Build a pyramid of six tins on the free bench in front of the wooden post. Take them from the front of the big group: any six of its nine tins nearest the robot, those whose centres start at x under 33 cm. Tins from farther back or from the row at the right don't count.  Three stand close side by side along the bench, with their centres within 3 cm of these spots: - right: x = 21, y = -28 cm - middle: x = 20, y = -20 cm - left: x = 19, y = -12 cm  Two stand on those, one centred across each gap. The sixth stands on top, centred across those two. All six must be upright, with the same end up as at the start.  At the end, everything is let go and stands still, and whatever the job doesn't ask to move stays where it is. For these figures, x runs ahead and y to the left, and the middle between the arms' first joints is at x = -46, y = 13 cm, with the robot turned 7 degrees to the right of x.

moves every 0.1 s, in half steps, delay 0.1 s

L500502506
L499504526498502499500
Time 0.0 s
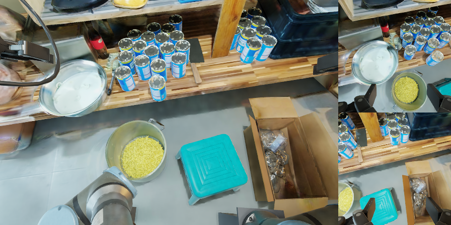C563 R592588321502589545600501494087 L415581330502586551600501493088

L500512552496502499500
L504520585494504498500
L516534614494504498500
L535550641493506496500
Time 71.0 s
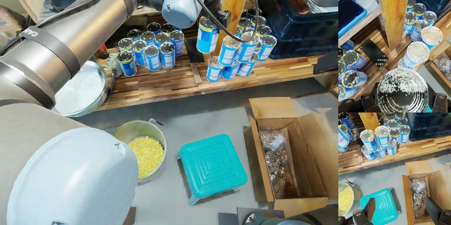C563 R592588321502589545600501494087 L533609389524591533581499441075

L499506502
L499506502
L499506502
L499506502
L499506502
L499504502
hold
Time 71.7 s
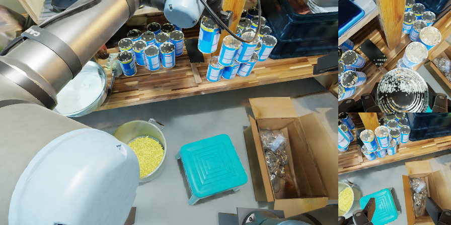C563 R592588321502589545600501494087 L533610389524592532581499442075

hold
L508500506
L530496520
L563490538
L593488548
L610492552
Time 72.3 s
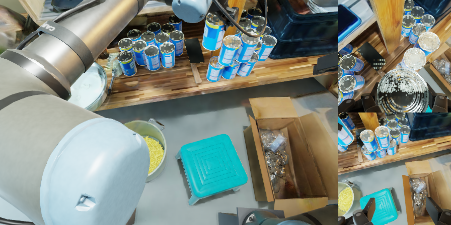C563 R592588321502589545600501494087 L540609394524592532581500442075

L620498547
L619506539
L610508528
L588510517
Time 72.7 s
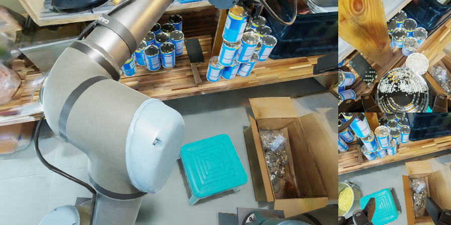C563 R592588321502589545600501494087 L561609402524592532581500442075

L557508507
L526506501
L507502501
hold
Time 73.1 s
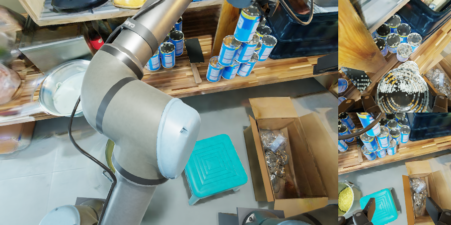C563 R592588321502589545600501494087 L570610403524592532581500442075

hold
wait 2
L501512498
L500524497503500500490
L500528497
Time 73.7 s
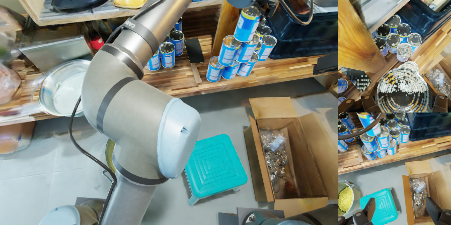C563 R592588321502589545600501494087 L571613404524592532581500442075

L500512497
L501504498
L501502498500500500514
L500502497500500500513
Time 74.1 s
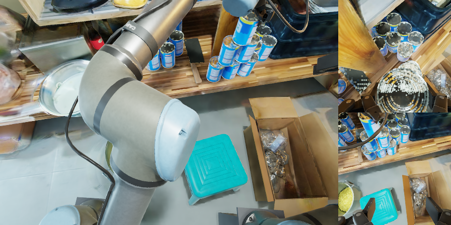C563 R592588321502589545600501494087 L571615404524591534581500442075

L500502497500498500513
L501502498500500500506
hold
L500496497
